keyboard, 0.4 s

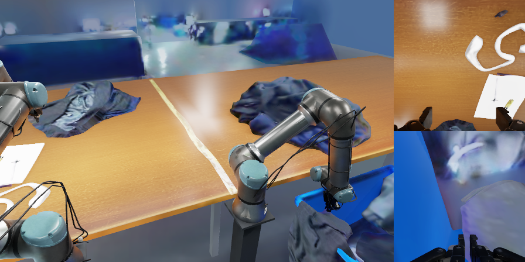R 731 1076 1044, -1 100 0, 9 0 -100, 10. L -663 449 882, -17 88 45, -93 0 -36, 88. Camera 878, 0 48 88, 100 0 0

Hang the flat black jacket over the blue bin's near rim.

R> f2 w1 k1 x10
